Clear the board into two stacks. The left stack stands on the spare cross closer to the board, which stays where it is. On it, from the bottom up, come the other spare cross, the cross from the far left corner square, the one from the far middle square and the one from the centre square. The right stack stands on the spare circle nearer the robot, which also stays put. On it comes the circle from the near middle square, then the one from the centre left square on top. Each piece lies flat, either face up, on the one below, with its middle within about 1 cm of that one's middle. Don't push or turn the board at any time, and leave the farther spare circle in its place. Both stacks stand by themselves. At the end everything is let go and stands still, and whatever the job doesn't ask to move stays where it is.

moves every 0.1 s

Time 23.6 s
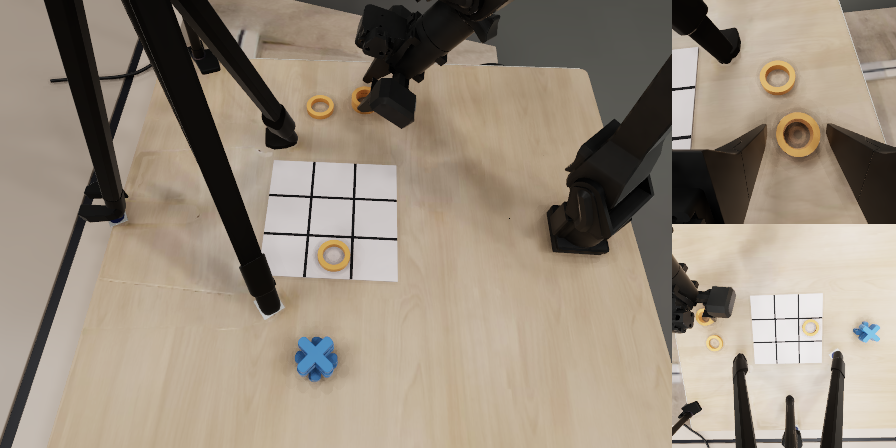C563 R511628372444582510518500598053

R496479476
R493482457
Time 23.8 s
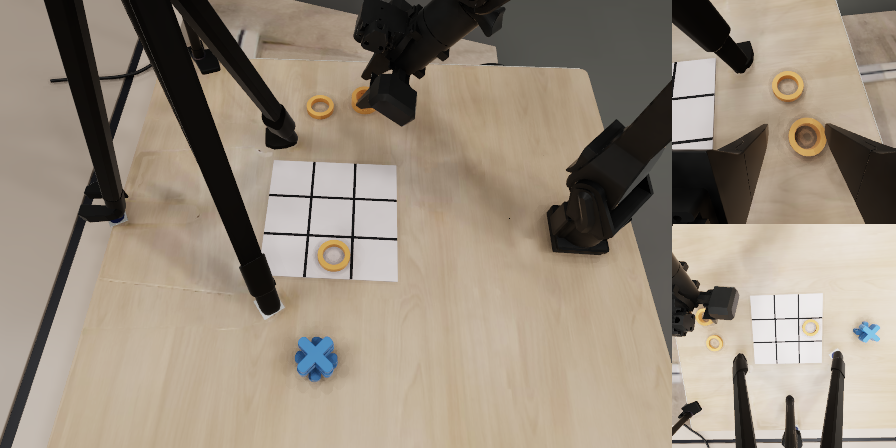C563 R510623367443582511518500598052

R491491441
R489496437
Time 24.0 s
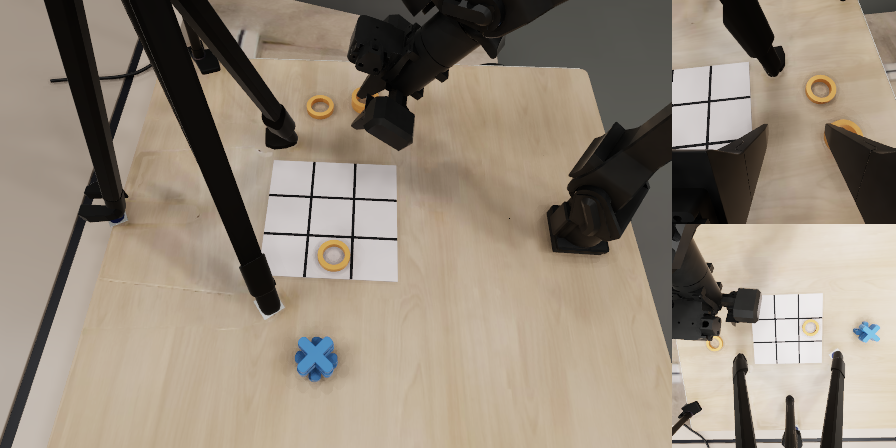C563 R508622355444582510518500598052

R489502434499500500500
R489504434
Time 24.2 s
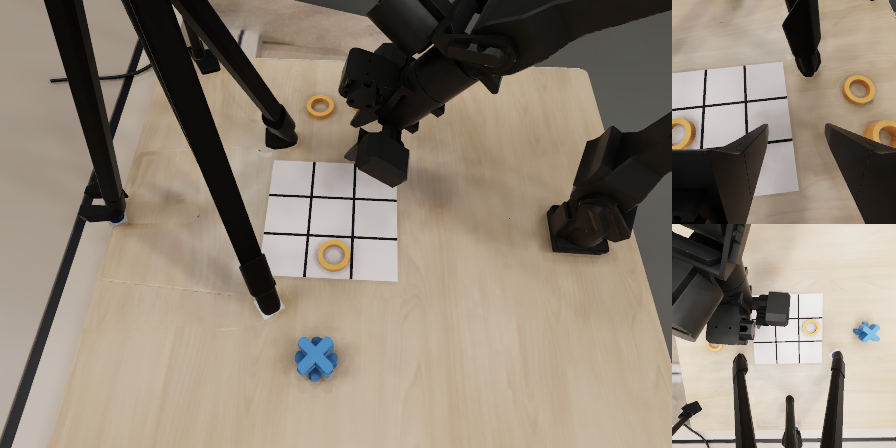C563 R505622342444582510518499598052

R490507434
R489508434499500500500
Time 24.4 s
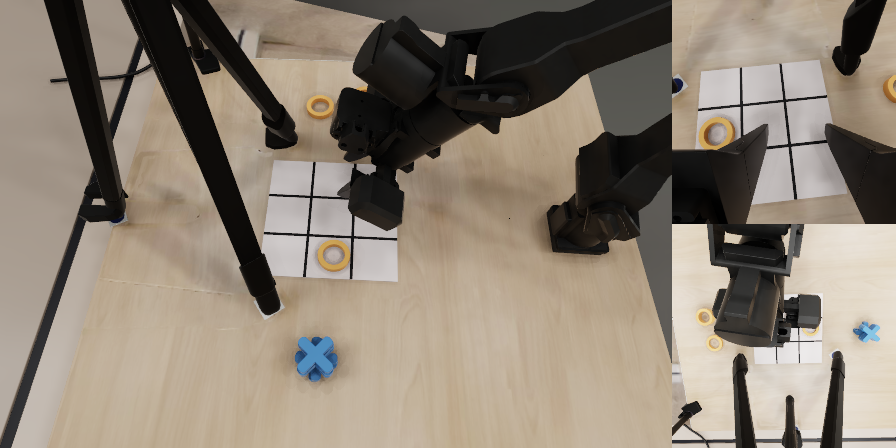C563 R503623328444582511517499599052

R491510440
R492511446
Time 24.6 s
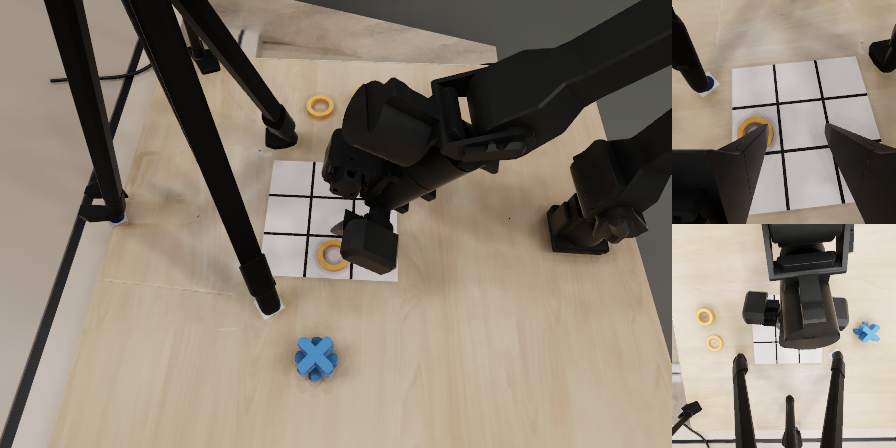C563 R501625317444582510517499598052

R494508461499501500500
R495505473
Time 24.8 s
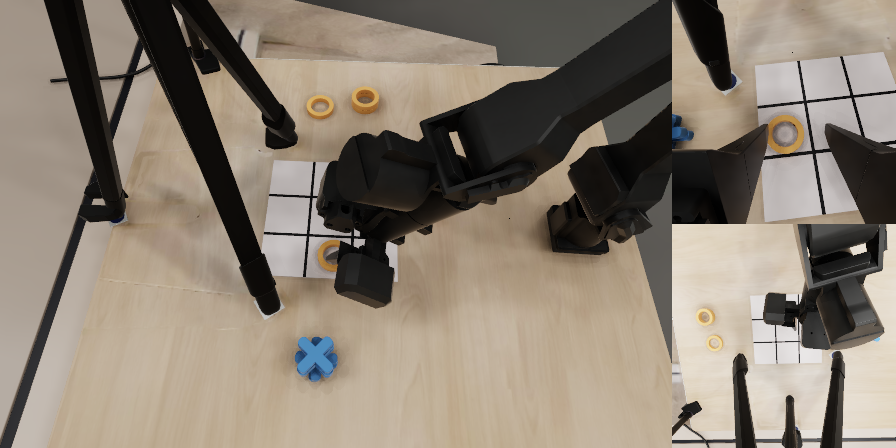C563 R500627310444582511518500598052

R497503489
R498501496
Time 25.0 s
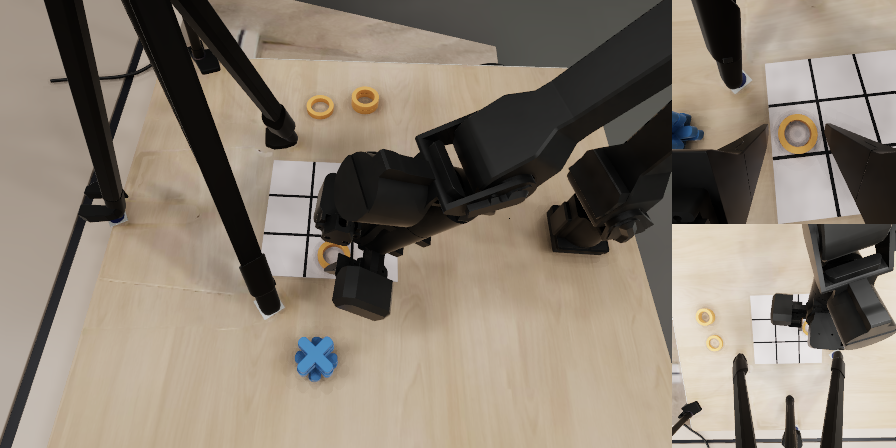C563 R499628308444582510518500598052

hold
hold
